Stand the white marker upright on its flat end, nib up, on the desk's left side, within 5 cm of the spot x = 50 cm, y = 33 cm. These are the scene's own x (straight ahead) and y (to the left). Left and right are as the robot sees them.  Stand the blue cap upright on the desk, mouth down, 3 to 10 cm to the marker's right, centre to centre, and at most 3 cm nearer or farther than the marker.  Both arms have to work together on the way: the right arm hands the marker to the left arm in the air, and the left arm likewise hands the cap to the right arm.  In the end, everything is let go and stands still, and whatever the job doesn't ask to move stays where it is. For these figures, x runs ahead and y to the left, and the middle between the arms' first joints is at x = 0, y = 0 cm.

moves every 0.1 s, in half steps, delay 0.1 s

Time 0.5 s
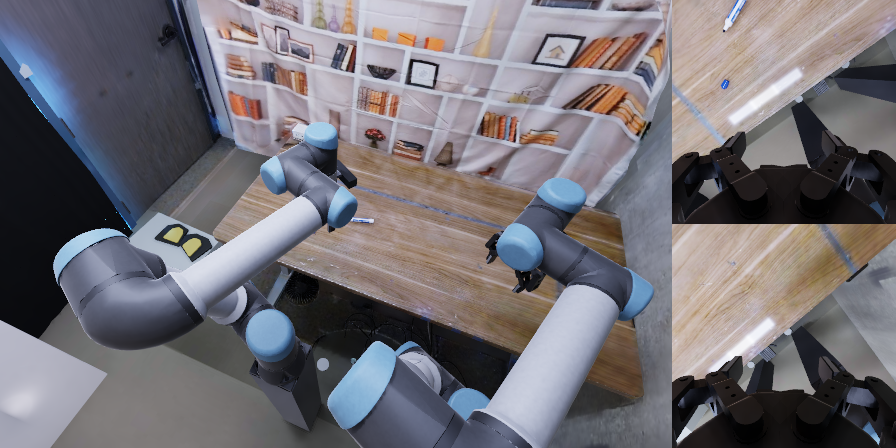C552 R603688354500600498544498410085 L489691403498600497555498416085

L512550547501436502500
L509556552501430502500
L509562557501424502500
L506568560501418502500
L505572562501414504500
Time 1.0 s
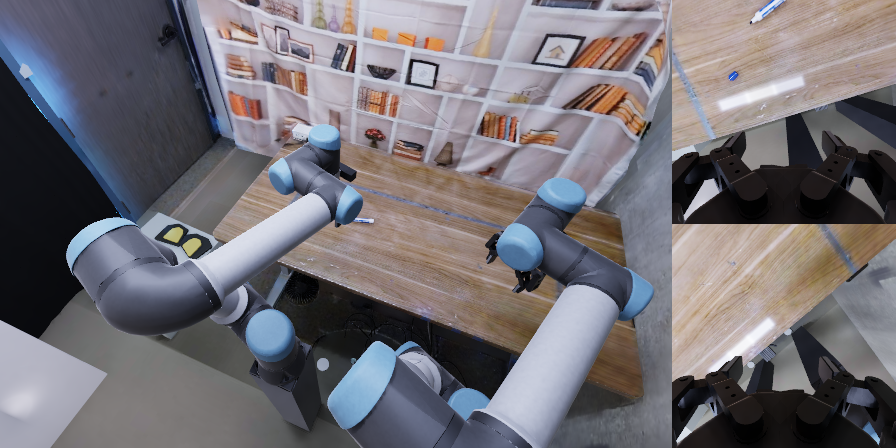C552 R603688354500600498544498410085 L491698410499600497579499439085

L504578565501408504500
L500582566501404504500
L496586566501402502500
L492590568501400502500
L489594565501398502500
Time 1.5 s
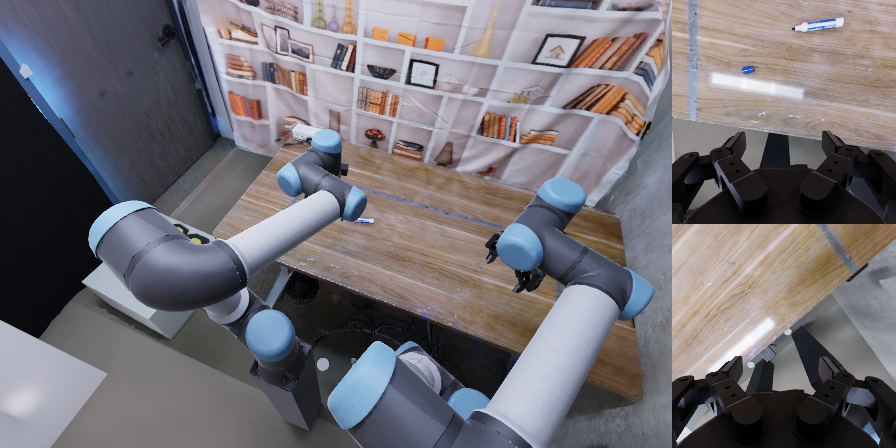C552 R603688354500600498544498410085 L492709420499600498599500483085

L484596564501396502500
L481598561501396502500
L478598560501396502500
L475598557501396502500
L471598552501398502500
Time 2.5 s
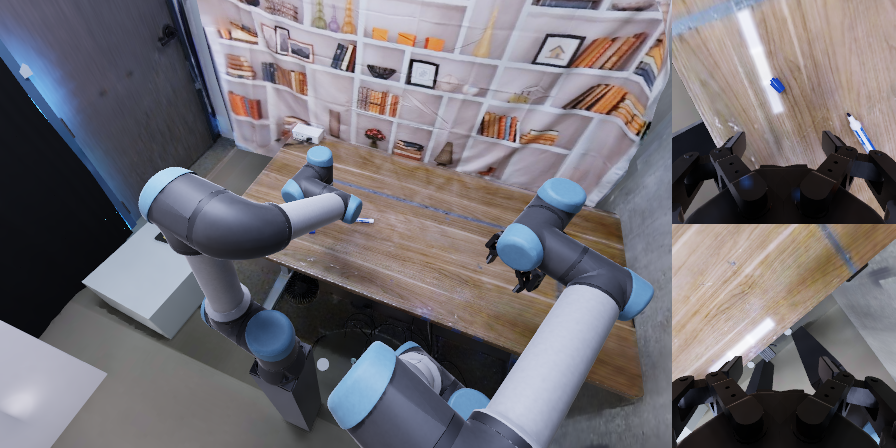C552 R603688354500600498544498410085 L486736439500600500563500578085

L463582527498420501500
L464576523498426501500
L467570519500432500500
L470564516500440500500
L472556511500446500500
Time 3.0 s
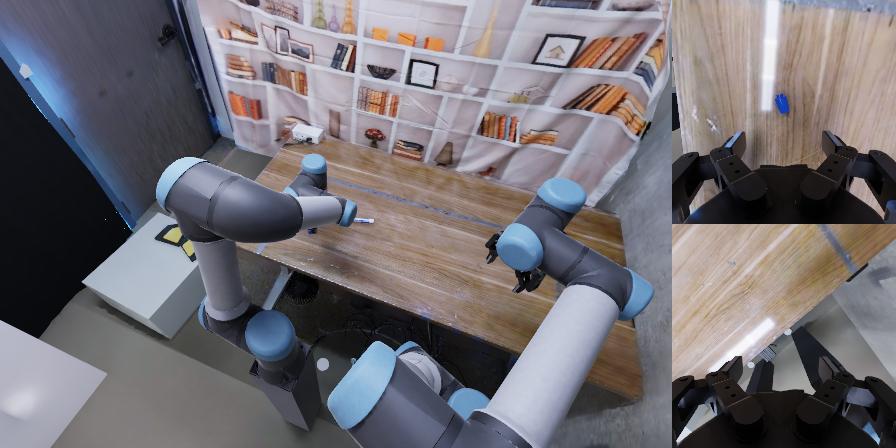C552 R603688354500600498544498410085 L481747443500600500527500596085

L477548507498456501500
L480540503498464501500
L486530501498474501500
L489520500498484501500
L492514497498492501500
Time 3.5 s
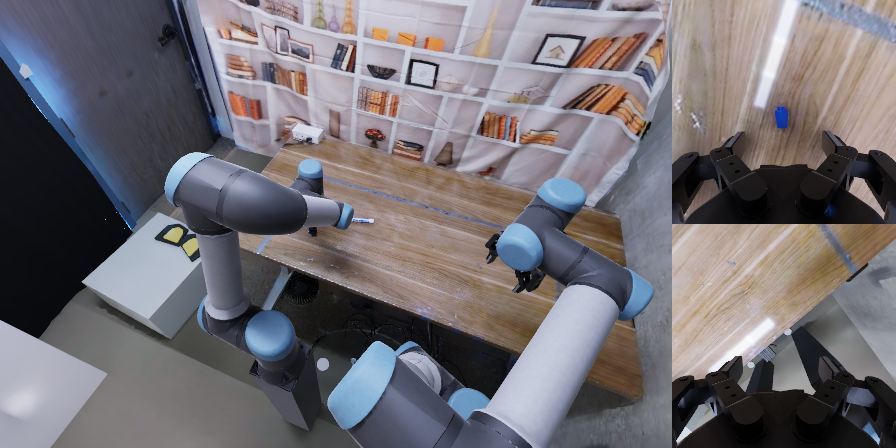C552 R603688354500600498544498410085 L478753445500600500505500600085

L494510496
L496508495
L496506495
L496506495
L497504497
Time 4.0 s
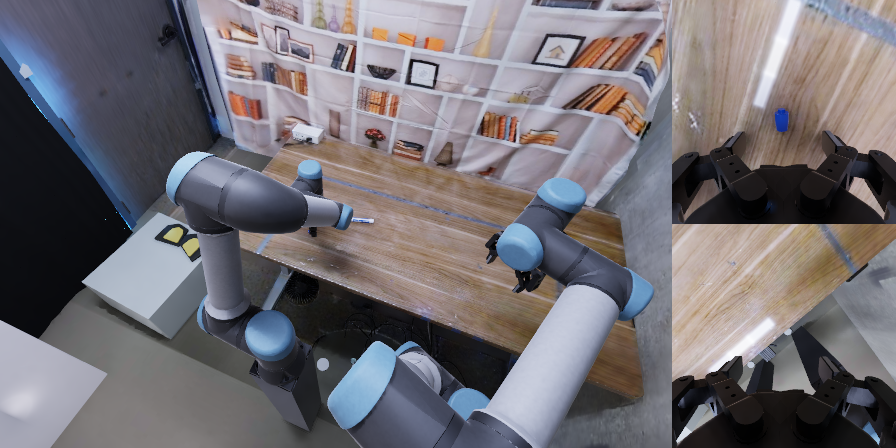C552 R603688354500600498544498410085 L478754445500600500502500600085

L499502496
hold
hold
hold
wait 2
L503508501500498500460
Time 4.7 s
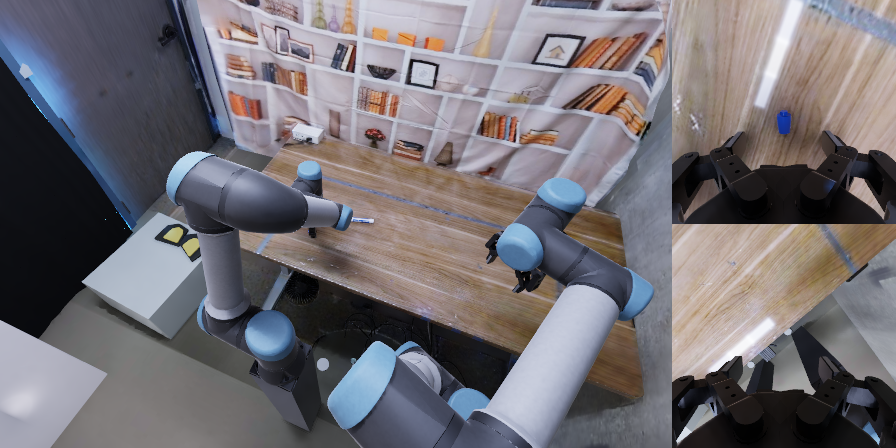C552 R603688354500600498544498410085 L477755445500600499502501600085

L503514501500496500460
L505522502500494500460
L504520500
L503522501500496500464
L503520501500498500477
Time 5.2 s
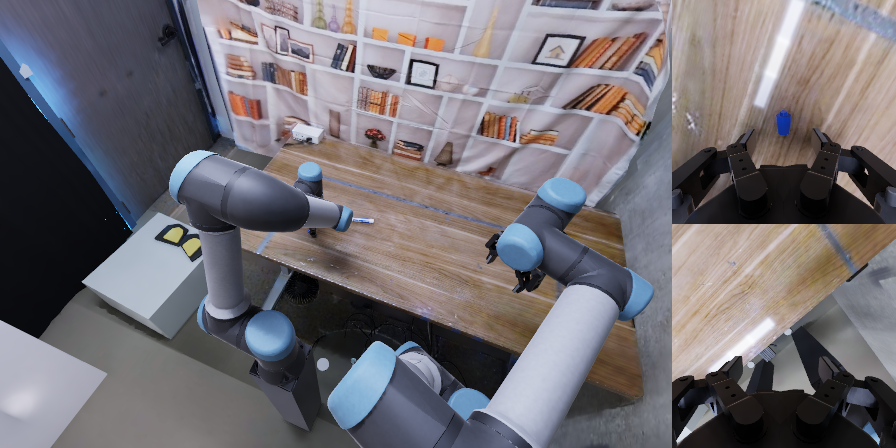C552 R603688354500600498544498410085 L478757445500600499500501600056

L503518501500500500491
L502516499500500500495
L502512499
L500508500
L500506500
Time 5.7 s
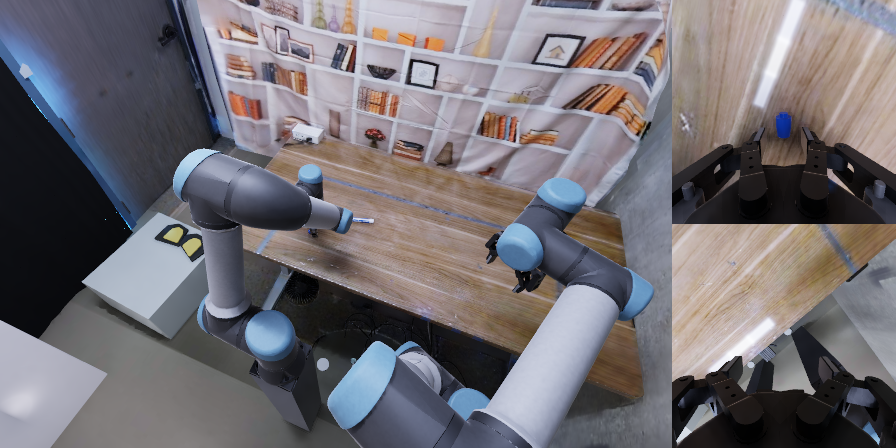C552 R603688354500600498544498410085 L478759445500600499500501600040

hold
L500502500500500500460
L500502500500500500460
L500500500500500500460
hold
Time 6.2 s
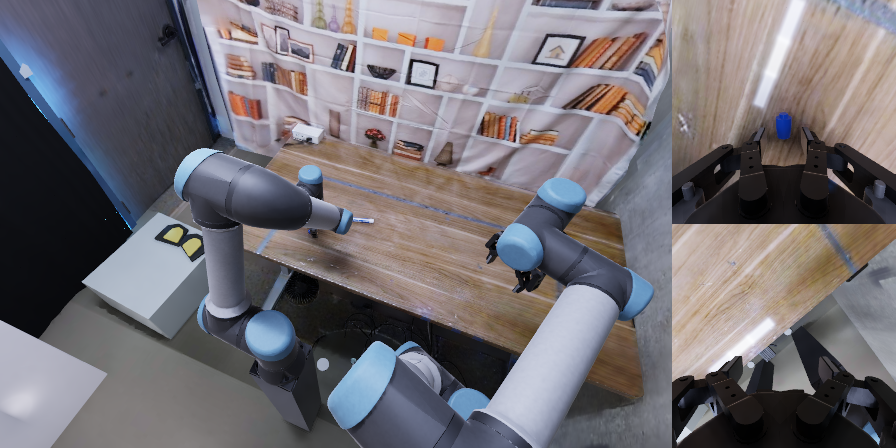C552 R603688354500600498544498410085 L478759445500600499500501600036

L500500500500500500469
L500500500500500500482
L500498500500500500485
L500498500500500500485
L500498500500500500485
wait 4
L500486500
L500474500
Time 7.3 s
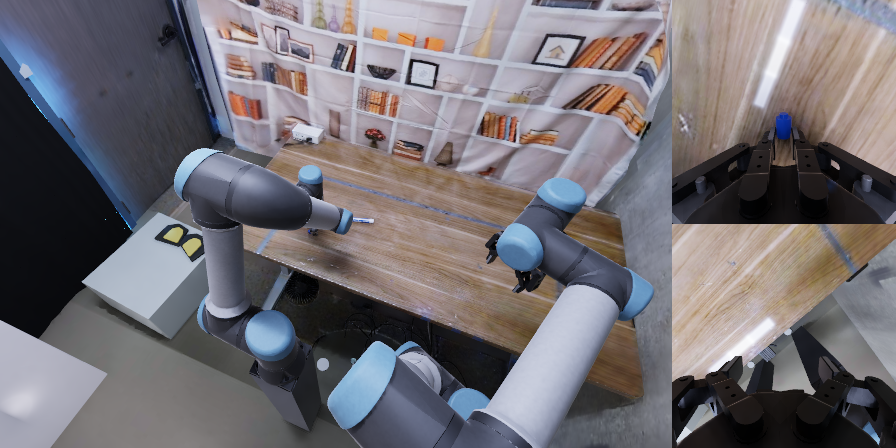C552 R603688354500600498544498410085 L478759445500600499500501600016

L501462502
L501454504
L501462504502520499490
L501472504502540499490
L501484504502580499490
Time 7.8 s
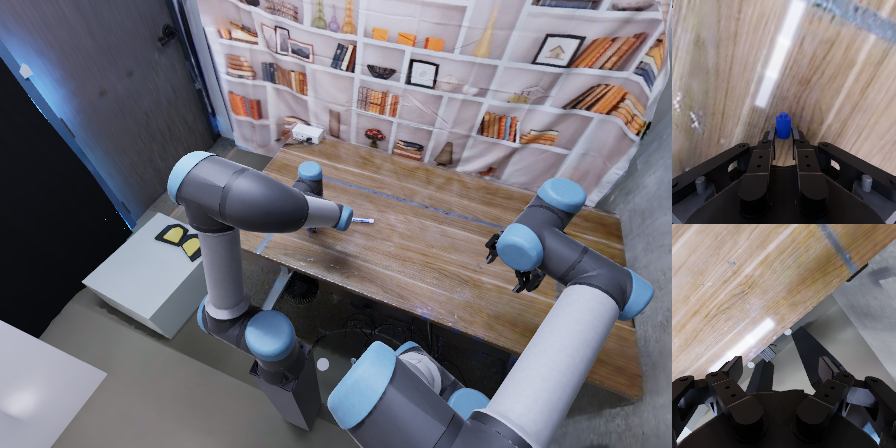C552 R603688354500600498544498410085 L478755444500600499502501600016

L501490504502612499490
L501494504502638499490
L501496504502652499490
L501496504502660499490
L501496504502664499490
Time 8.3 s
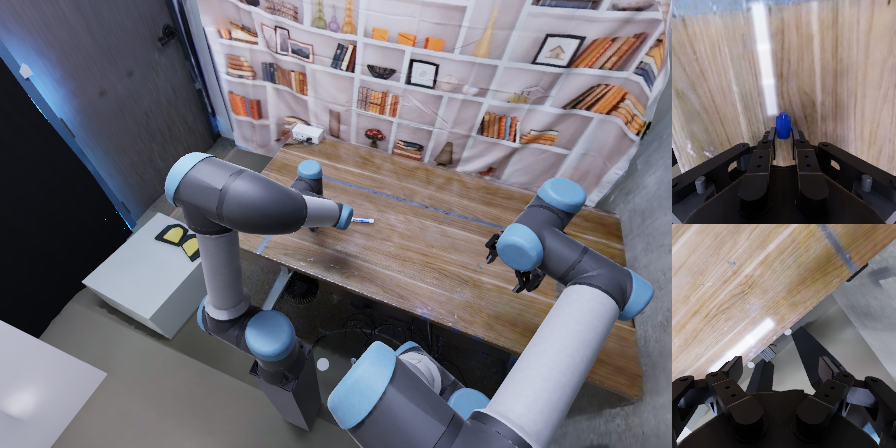C552 R603688354500600498544498410085 L478754444500600499556501583016

L501496504502666499490
L501498504502666499490
L501498504502666499490
L501498504502666499490
L501498504502666499490
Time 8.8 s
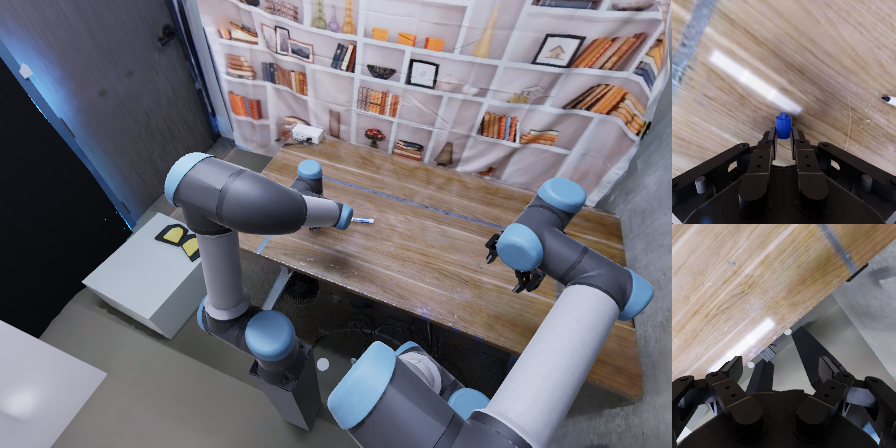C552 R603688354500600498544498410085 L478753444500600499599500511016

L501498504502668499490
L501498504502668499490
L501498504502668499490
L501498504502646499490
L501498504502626499490
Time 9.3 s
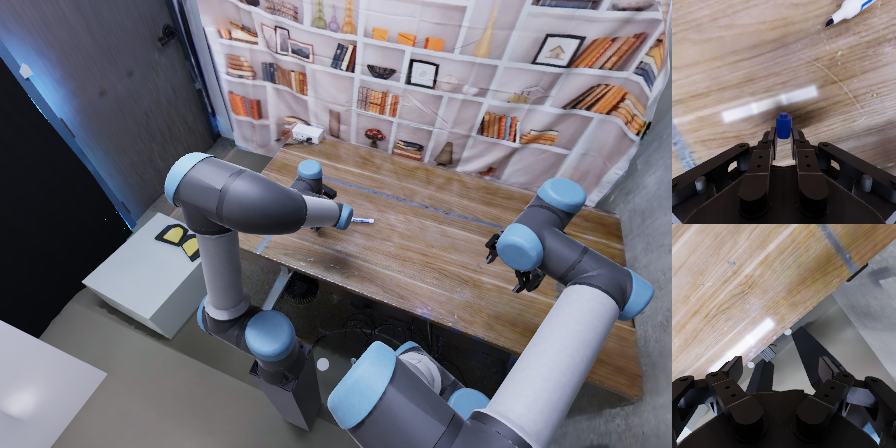C552 R603688354500600498544498410085 L478753444500600499572499431016

L501498504502588499490
L501498504500556500490
L501498504500530500490
L501498504500514500490
L501498504502506499490
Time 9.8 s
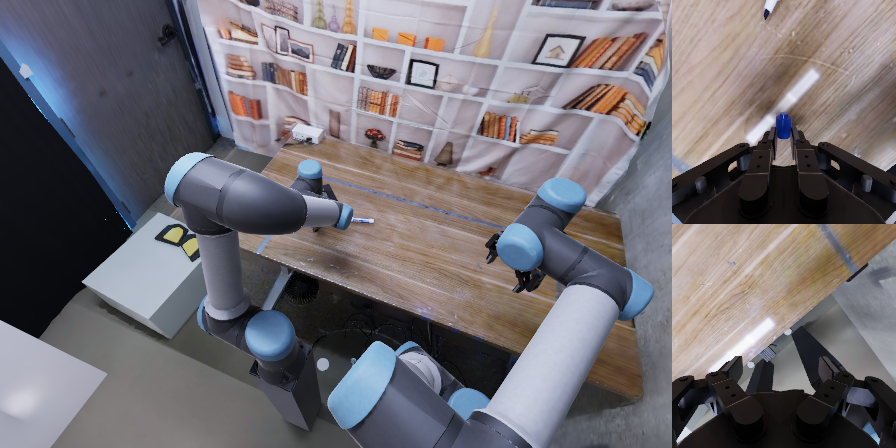C552 R603688354500600498544498410085 L478753444500600499535499406016

hold
hold
hold
hold
hold
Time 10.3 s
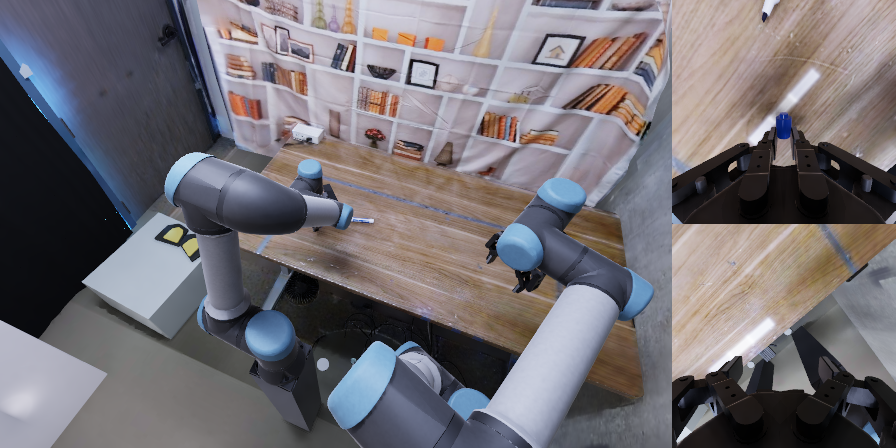C552 R603688354500600498544498410085 L478753445500600500533500406016

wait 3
L499500498498502501490
L497498499495506498490
L496494501491514493490
L494488502484522487490
L493480505481530479490
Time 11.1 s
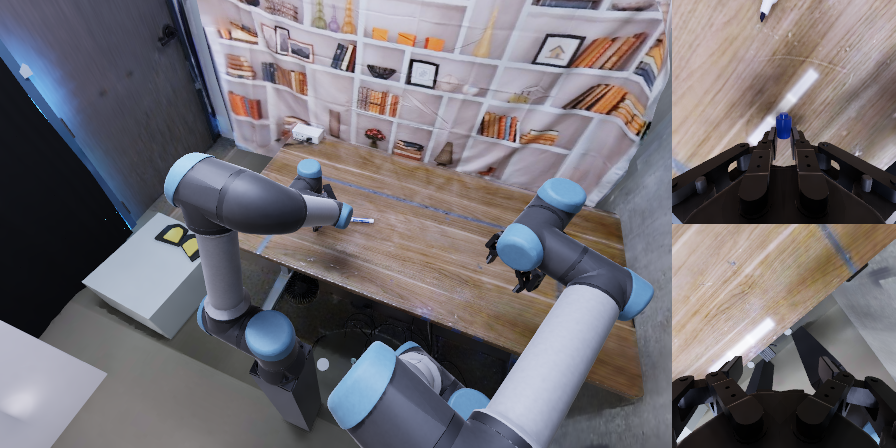C552 R603688354500600498544498410085 L478753445501600498531498405016

L492472507477538473490
L491464510475542463490
L488454513476546456490
L486442518478548449490
L481432522483550440490
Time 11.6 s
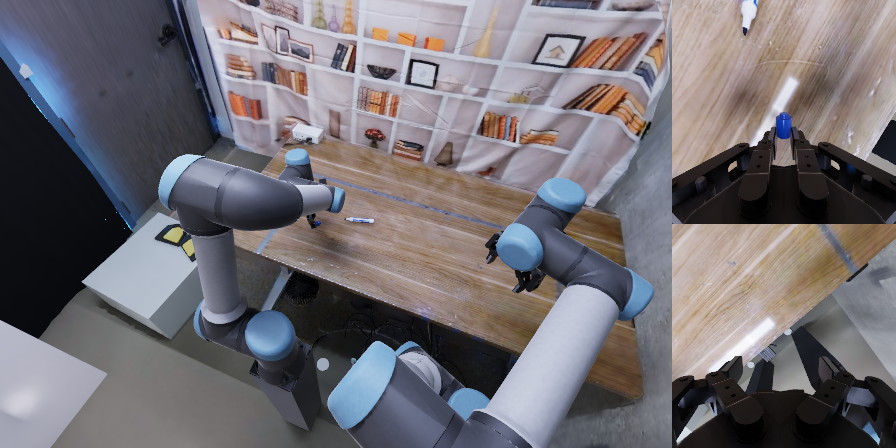C552 R603688354500600498544498410085 L477748446515598485510484402016

L479420528488548436490
L476412533495546431490
L473406536501540431490
L470404539508536432490
L467404541511530435490
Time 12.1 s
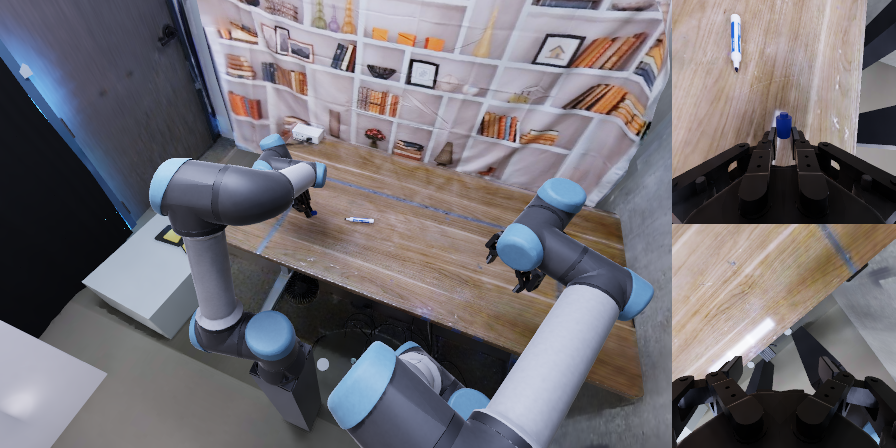C552 R603688354500600498544498410085 L474736449540587473480480404016

L467410541516524440490
L468418538517518449490
L472432532514512458490
L478450526511508468490
L486470518507506480490
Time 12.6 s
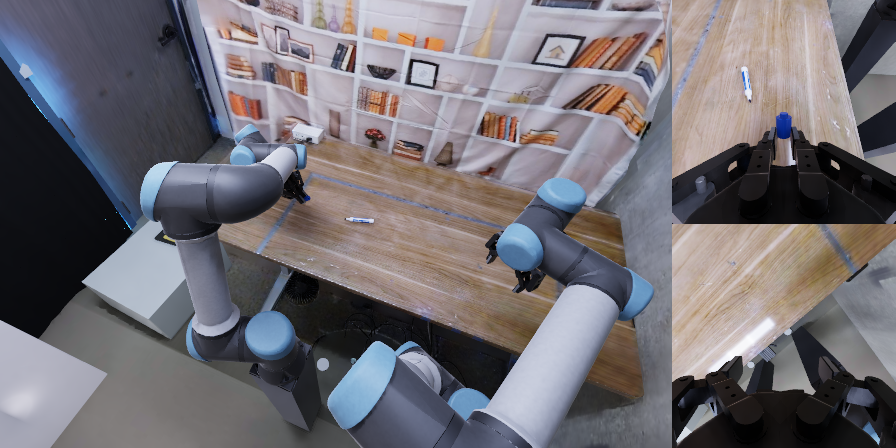C552 R603688354500600498544498410085 L469723455561574472464495407016

L492484512504504488490
L495492508502502493490
L498498505
L497500503
hold
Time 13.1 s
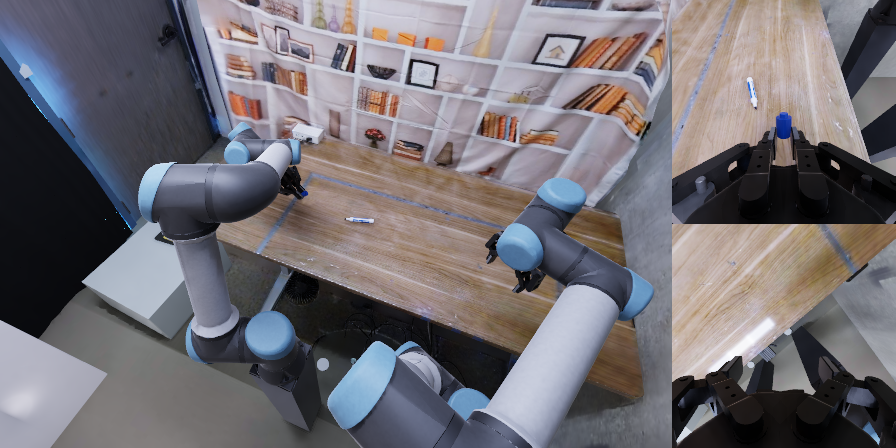C552 R603688354500600498544498410085 L468720456565571473462500408016

hold
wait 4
R499500509502496499500
R497498537504484500500
R491496581511468502500
R479494635520446503500
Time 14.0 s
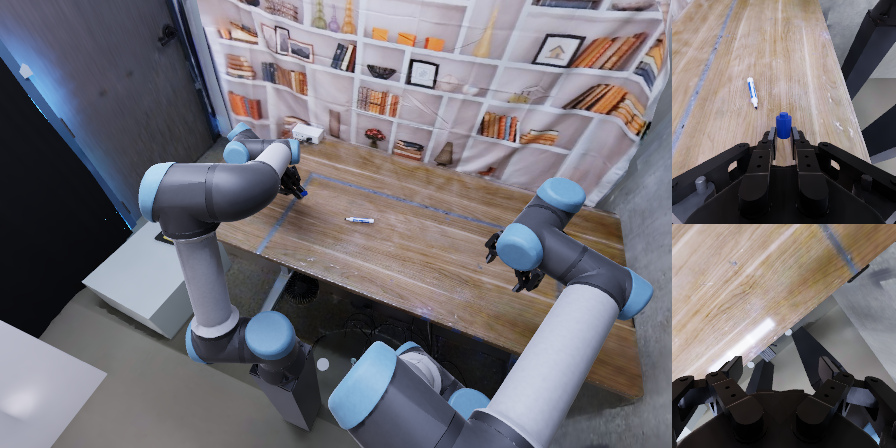C552 R603688355500600498545499411085 L467720457566570473462500407016

R460494689527422504500
R432498741536400505500
R438498700529418504500
R405504732536404503500
R362514757540392504500
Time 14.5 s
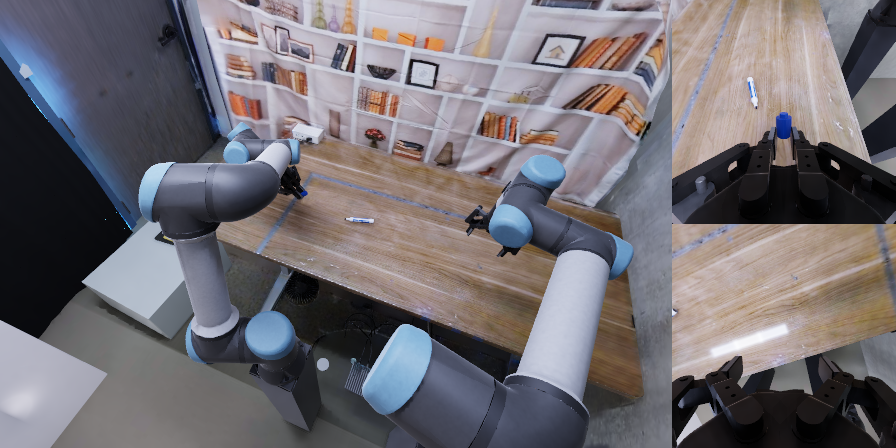C552 R597688382495599511575511435085 L467720457566570473462500407016

R380512710534410504500
R330522737540394504500
R366518674531422503500
R310530700540404504500
R348524649531426503500
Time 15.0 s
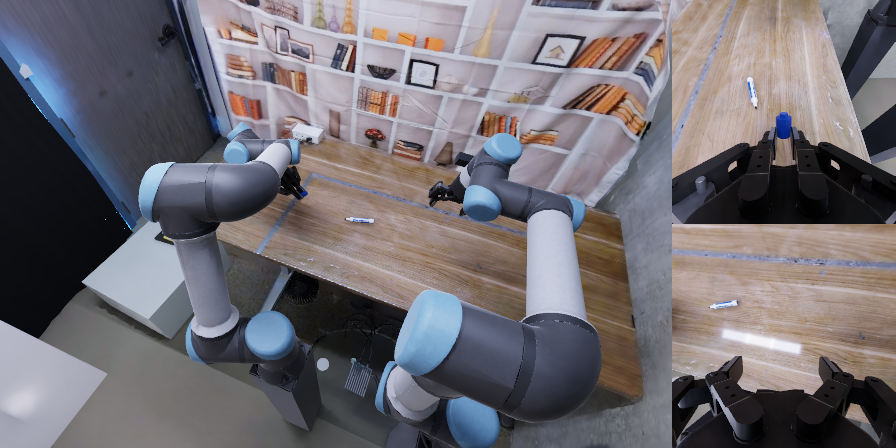C552 R577690415484596524596520482085 L467720456566570473462500408016

R284536674540406504500
R329530629531428503500
R264544645540408504500
R314536606531430503500
R252550613538412504500
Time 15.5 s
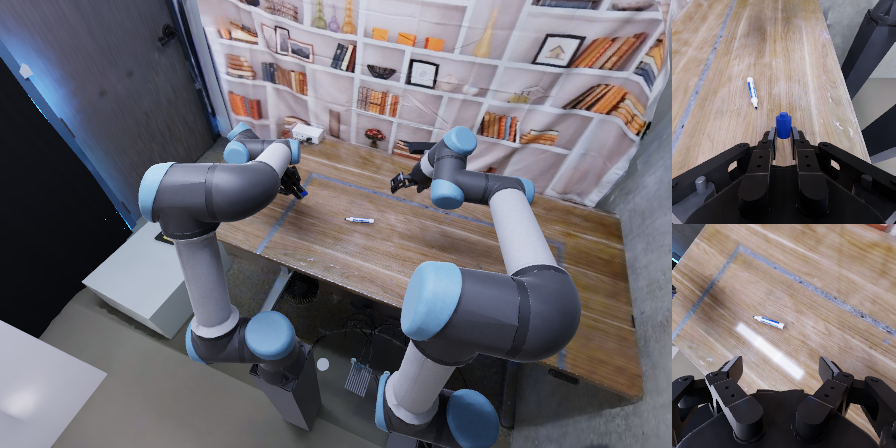C552 R549695438470590531594521527085 L467720456566570473462500408016

R306540581529432504500
R253554581538418504500
R310542557529438504500
R264554551536426505500
R241562536540422508500
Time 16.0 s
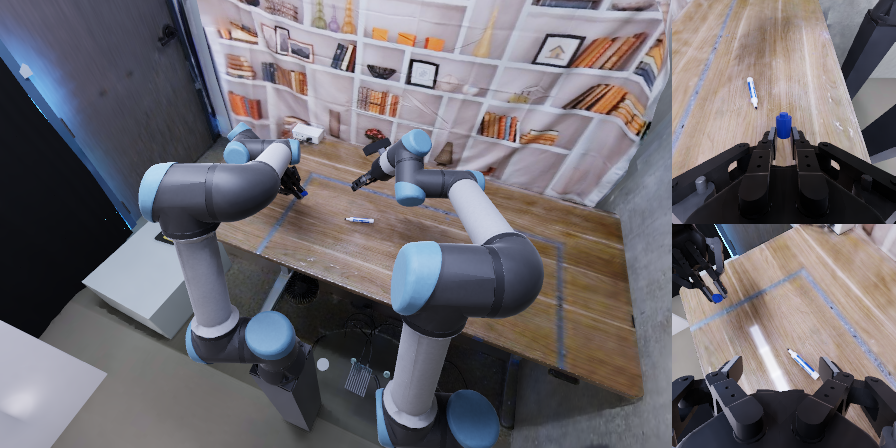C552 R517702451456584532575515564085 L467720456566570473462500408016

R289550526533436507500
R286554512533436507500
R309548501529444508500
R344540496524456506500
R389528496517468504500
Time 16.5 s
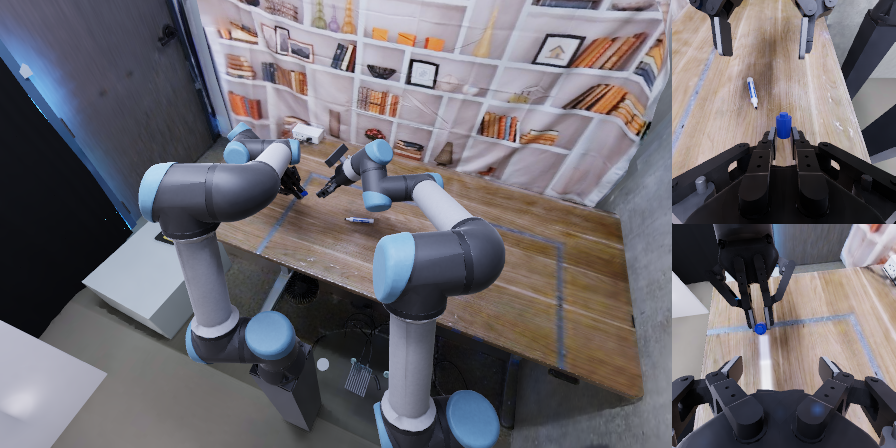C552 R485711454443577528548504587085 L467720456566570473462500408016

R432518496510482503500
R463508499505490502500
R481504501503494501500
R490502502
R493500503
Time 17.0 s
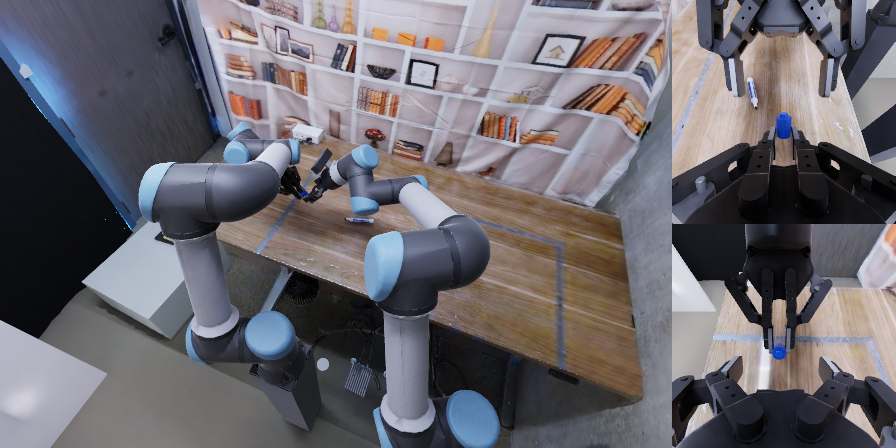C552 R474713454439575526539500592085 L467720456566570473462500408016

R494500502
hold
hold
hold
hold
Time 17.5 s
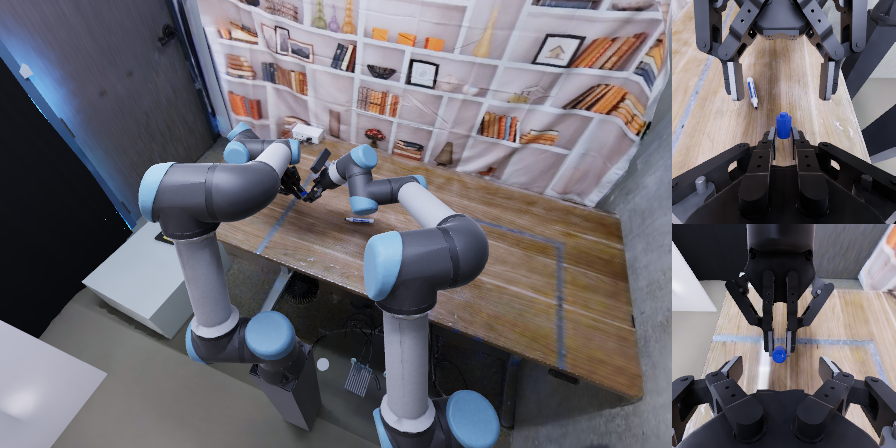C552 R473713454438574526538500592085 L467720456566570473462500408016

hold
R500502500500502500460
R497504499500502500460
R496506500500502500460
R495508498
R493510498500500500465
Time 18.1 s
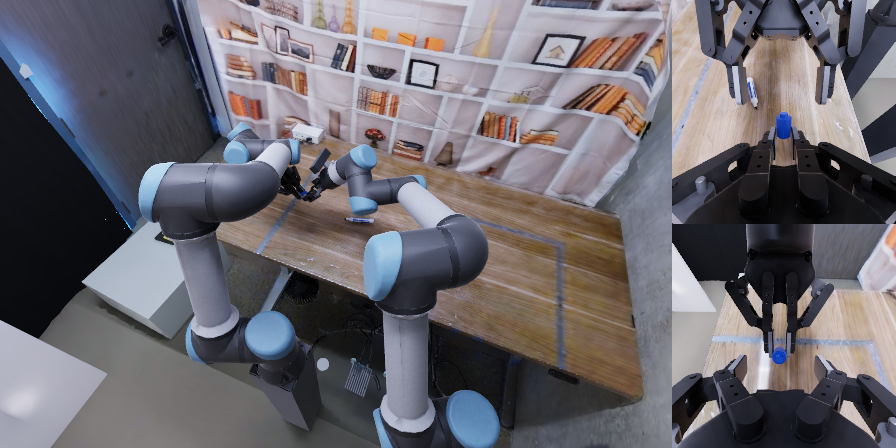C552 R473713454439574526539499592069 L467720456566570473462500408016

R495512498500500500479
R496512500500500500488
R496512500500500500491
R496512500500500500494
R496510500
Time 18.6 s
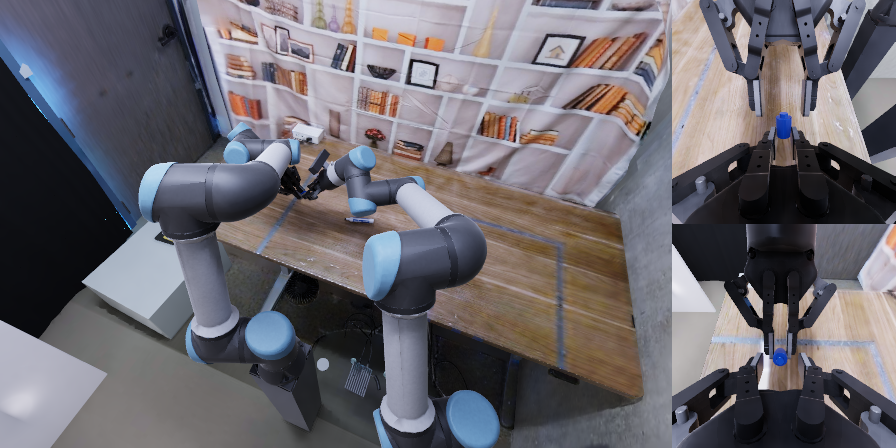C552 R472714454438574526539499592039 L467720456566570473462500408016

R496510500
R496510500
R496508501
R496508501
R496508501
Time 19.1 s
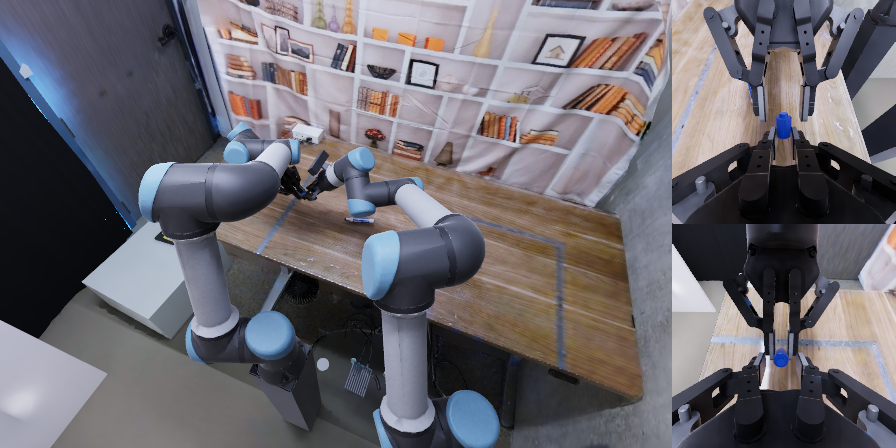C552 R472715454438574526538499592036 L467720456566570473462500408016

R496506501
R497504503
R497504503
R499502503
R499500503500500500464
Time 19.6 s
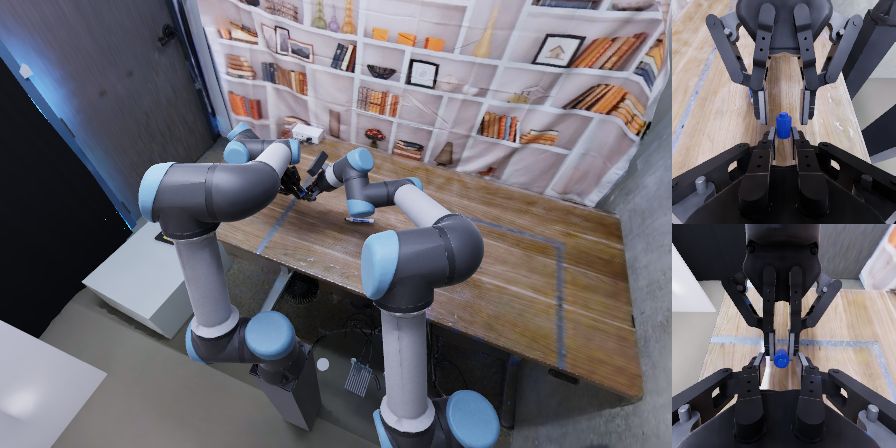C552 R471716454438574526538500592036 L467720456566570473462500408016

R501500502500500500464
R500500500500500500464
hold
R500500500500500500474
R500500500500500500484
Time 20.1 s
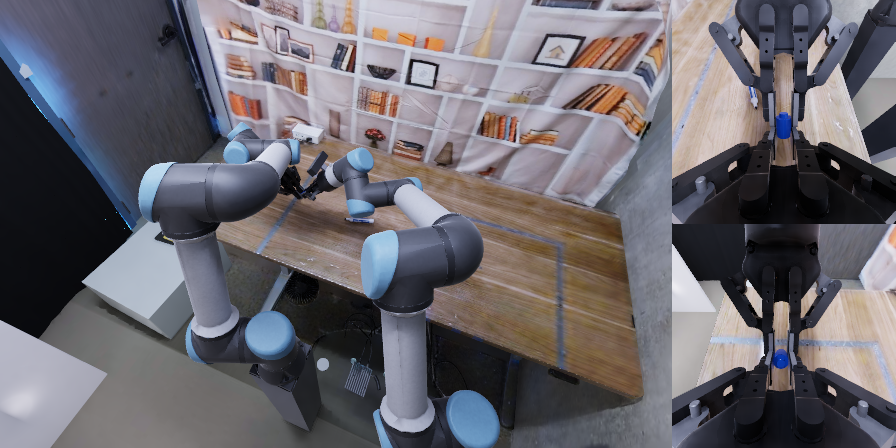C552 R471716455438574526538499592016 L467720456566570473462500408016

R500500500500500500484
R500500500500500500484
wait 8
L500500500500500500530
L500500500500500500530
L500500500500500500530
L500500500500500500530
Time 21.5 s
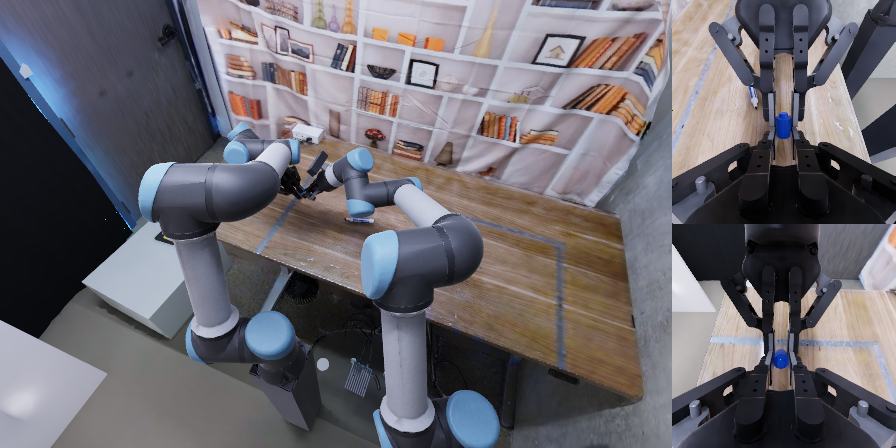C552 R471716455438574526538499592016 L467720456566570473462500408018

L500500500500500500526
L500500500500500500512
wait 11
R506514500500498494490
R525548497498494479490
R552596491496488457490
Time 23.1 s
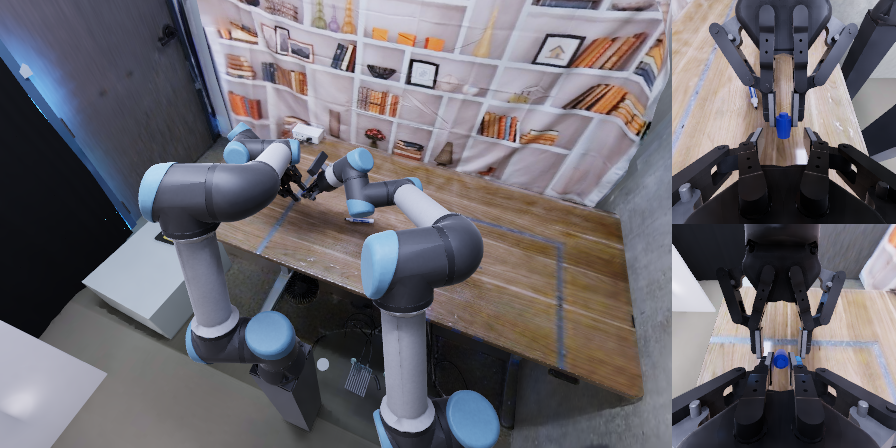C552 R471717455439575526538499592016 L467720456566570473462500407045

R584642478491476433490
R616672462488464413490
R640680446481452402490
R650668433476444400490
R643638432473442409490
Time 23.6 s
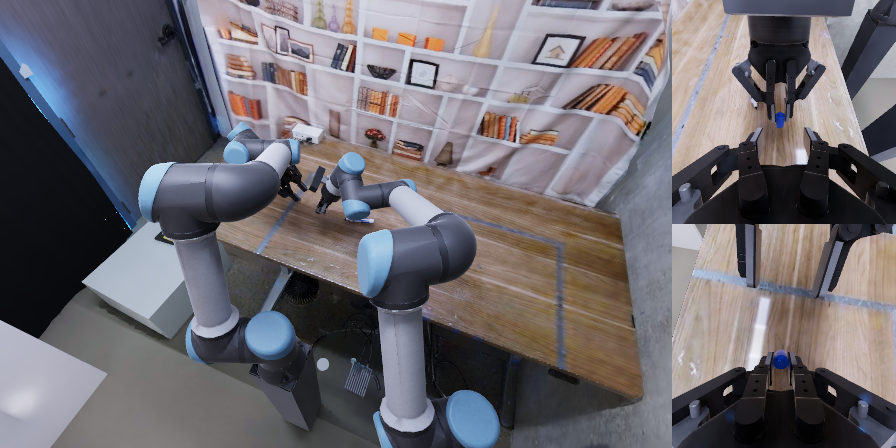C552 R484738451466593516524493597016 L467720456566570473462500407045

R615598443477452430490
R578560459482466453490
R546532476489478472490
R525516488494488485490
R512508493497494493490
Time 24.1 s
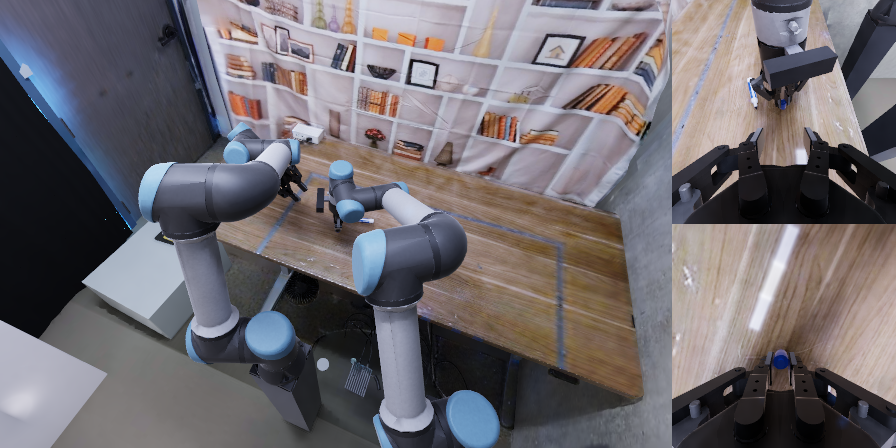C552 R500752443497600501501499600016 L467720456566570473462500407045

R506504498
hold
hold
hold
hold
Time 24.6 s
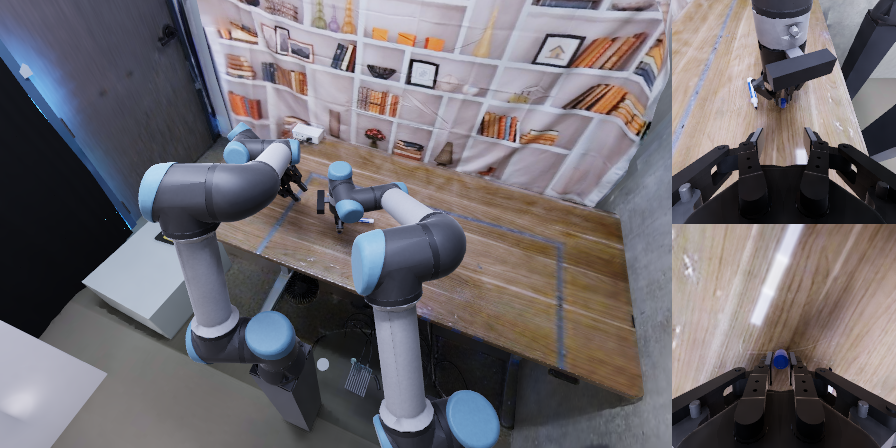C552 R501753443500600500499500600016 L467720456566570473462500407045

R500502500
R500504500
R500506500
R500508500
R500508500
R500510500
R501510497
R501510497
R501510497499500503490
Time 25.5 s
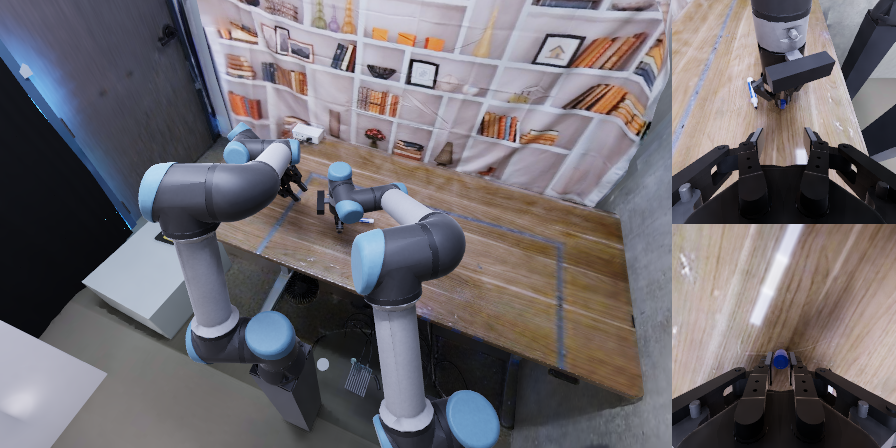C552 R501754443500600501499499600016 L467720456566570473462500407045

R501512497
R501512497
R504512499
R504512499
R504510499
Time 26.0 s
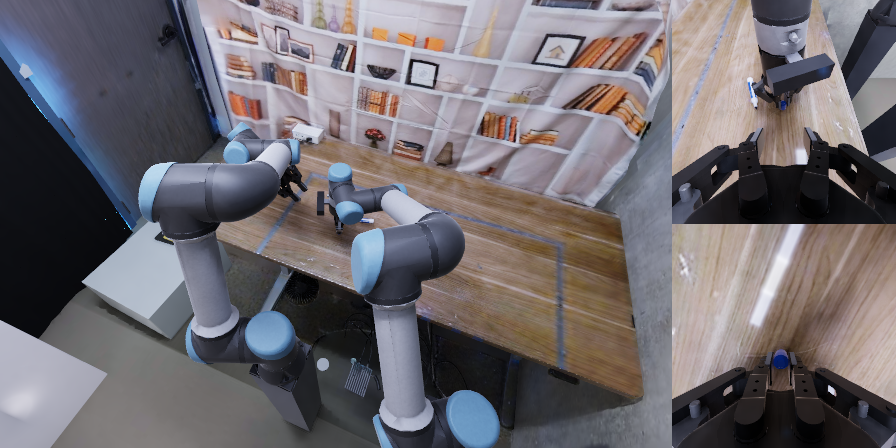C552 R501755443499600500498500600016 L467720456566570473462500407045

R504508499
R506506498
R506504498
R506504498
R504502499
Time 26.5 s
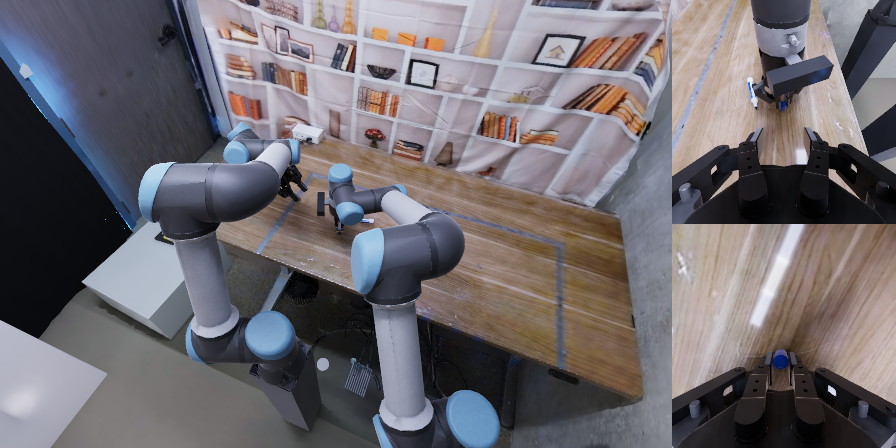C552 R501756443499600500498500600016 L467720456566570473462500407045

hold
hold
R500498500500500500529
R500498500500500500529
R500498500500500500529
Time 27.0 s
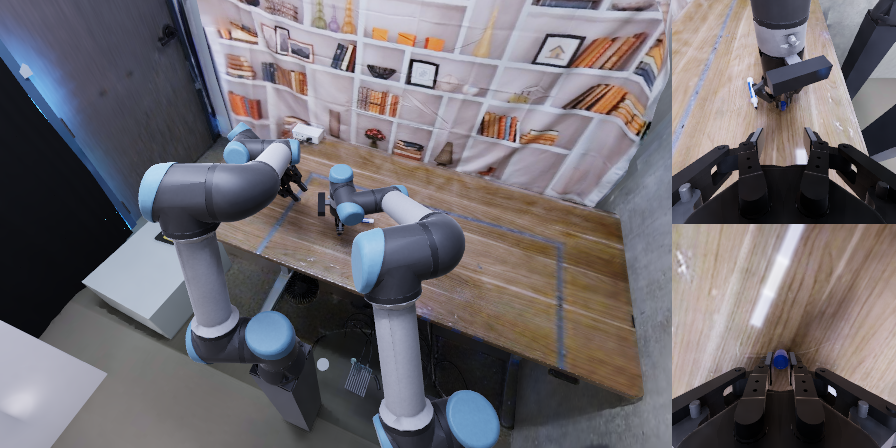C552 R501756443499600500499500600016 L467720456566570473462500407045

R500498500500500500529
R500498500500500500524
R500498500500500500510
hold
hold
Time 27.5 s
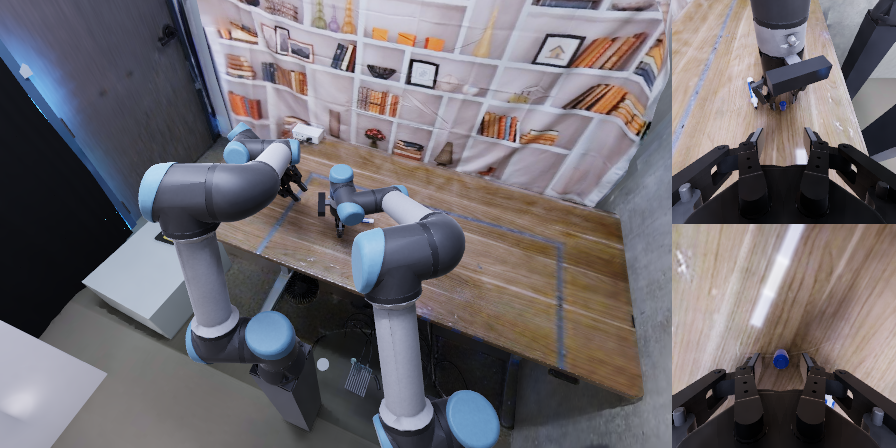C552 R501756443499600500499500600045 L467720456566570473462500407045

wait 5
R499486503
R499474503
R499462503
R499454503
R499448503
R499458503
R499470503
